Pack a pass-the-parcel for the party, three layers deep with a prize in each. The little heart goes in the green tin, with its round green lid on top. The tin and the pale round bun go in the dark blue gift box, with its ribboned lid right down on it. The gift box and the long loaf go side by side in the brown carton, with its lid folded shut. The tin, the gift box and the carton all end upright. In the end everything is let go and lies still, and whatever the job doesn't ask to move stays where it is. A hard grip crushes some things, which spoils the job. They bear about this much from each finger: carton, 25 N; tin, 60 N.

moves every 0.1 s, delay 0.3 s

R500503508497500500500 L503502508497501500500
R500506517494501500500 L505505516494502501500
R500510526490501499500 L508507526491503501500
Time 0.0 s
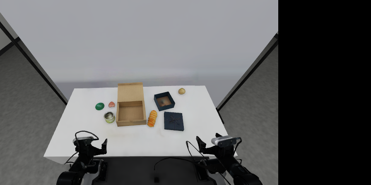C549 R583660316488544589401497488100 L438669317509554583401500511099

R500510532489502499500 L511508532490504501500
R500510535489502499500 L512507534490504500500
R501510535489502498500 L510507534491507498500
R501506525493501499500 L508503525494506498500
R501501514 L505499515498503499500
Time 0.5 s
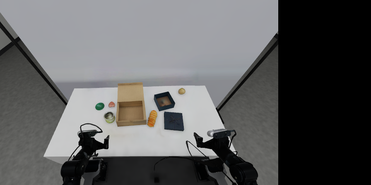C549 R583665324489556582401496489100 L441672325510565575401500514099

R502497507 L503496508
R501496504 L502495505501497502500
R501500515498500499500 L505499514498498503500
R500504525494500499500 L508501525494499503500
R500506533492501499500 L511502534493499503500
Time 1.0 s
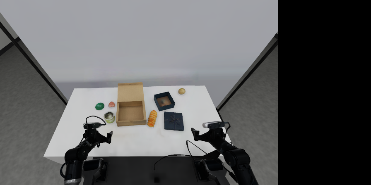C549 R583667329491563577400496491100 L443674330516570570402503520099

R500507535492501500500 L514502537493500502500
R501507535492502500500 L519504534493502501500
R501508535493502500500 L522505532493503501500
R502508535494502499500 L525506529494503501500
R503508535495502499500 L526507528495503502500
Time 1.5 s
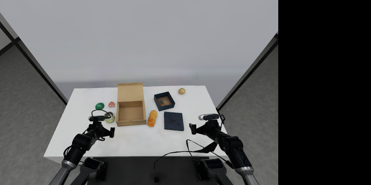C549 R583671340492572569400496492100 L446678340513579560402501520099

R504508535495502499500 L528508525496503502500
R505509535496501499500 L529508523497503502500
R506510535497502499500 L531508520498502502500
R506510535498501499500 L532509519498502502500
R506510535499502500500 L534507517499502502500
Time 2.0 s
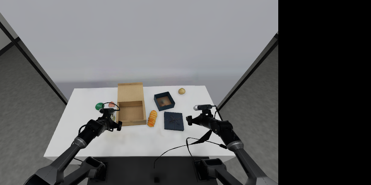C549 R584676353494579561400496495100 L456683349512586550403500524099

R506509535 L535508515500502502500
R506509535501502500500 L535508513500502502500
R507510535 L535509512500501502500
R507510535501502499500 L536509512500501502500
R507510535 L536509512500501502500
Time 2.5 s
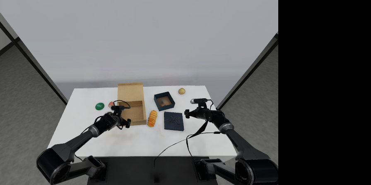C549 R586683367496582557400497497100 L469688354509588546404496527099

R507510535 L535509512500502503500
R508510535502502499500 L535509511500502503500
R508510534 L534510510499502503500
R508510534 L533511510499501503500
R509510534501502500500 L533512510499501504500
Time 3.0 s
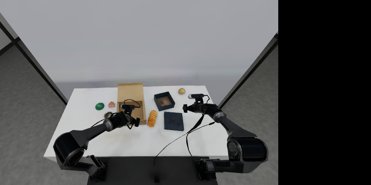C549 R588688379497583556400498499100 L482692358508589545405493529099

R509510535 L533512509499501504500
R508511535501502500500 L532511509499502504500
R508511534 L532511509499502504500
R508511534501502499500 L532512509499501504500
R508510534 L532512509499501504500
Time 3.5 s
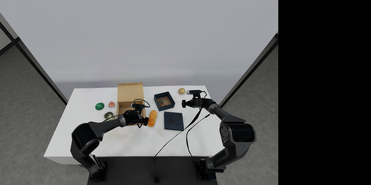C549 R590694392499583556400498501100 L495697362505590543406490532099

R508510534502503499500 L531513510499501504500
R509510534 L530514511498501503500
R510511534 L529516512498501504500
R510511534501502499500 L528517512497501504500
R510511533 L527519513497501504494
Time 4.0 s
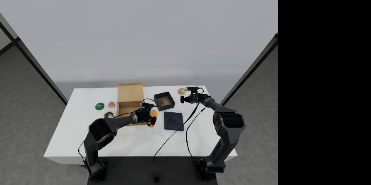C549 R592700405500583556400498503100 L508702367502591542407486534099

R509511532 L525520514497501504494
R508512530500502499500 L523521515497501503493
R508513529 L522521516496500503500
R508514529 L521521517496500503494
R508514529501501499500 L520521518496500504500
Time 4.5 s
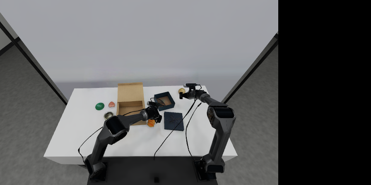C549 R594706419502582557400499505100 L518710373498592539408483535093

R507515529 L517519517497500504495
R507515529502501499500 L514518516497500503500
R507514530503501499500 L508512510497499502500
R506514529503501499500 L503506504
R505509520 L499502501
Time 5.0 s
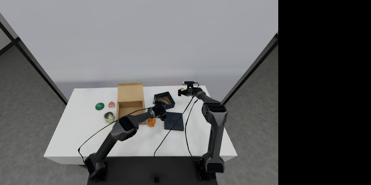C549 R596713432503581559400499506100 L527719380495593536409481537085

R505507517502500499500
R505505516502500499500
R505505516
R504505512502500500500
R504504510
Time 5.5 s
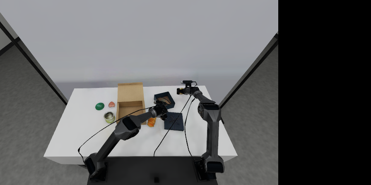C549 R597718441503579562400499507100 L528720381494594534409481537085

R504503509
R504501510
R503501508501500499500
R503502507
R503502507501500500500
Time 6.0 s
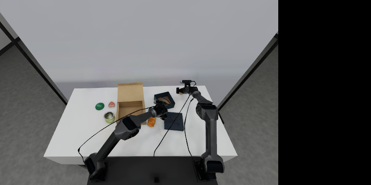C549 R597721446504577563400499507100 L528720381494594534409481536085

R503500505
R503499502
R503498501
R503497500
R503497500
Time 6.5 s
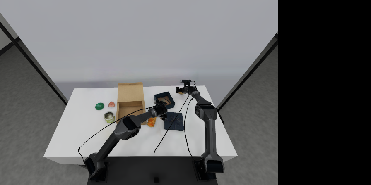C549 R598722448504577564400499506100 L528720381494594534409481536085

R502497500
R502497500
R501498500
R501498500
R500498501
R500498501
hold
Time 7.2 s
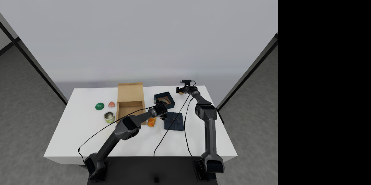C549 R598722448504577564400499506100 L528720381494594534409481536085

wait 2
L500506502500500501500
L500513505
R504505501501500499500 L499518507500500503500
R509511503503500499500 L498521508500501503500
R509517507 L497520509500501503500
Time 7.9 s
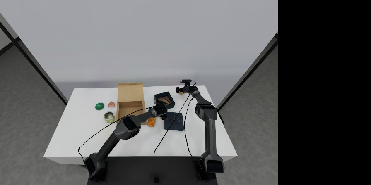C549 R598722448504577564400499506100 L528722382494594533409481536085

R507522511 L497519509500501503500
R503525513 L497516509
R500523514 L497514508
R500519512 L497512508
R500517509 L497512508
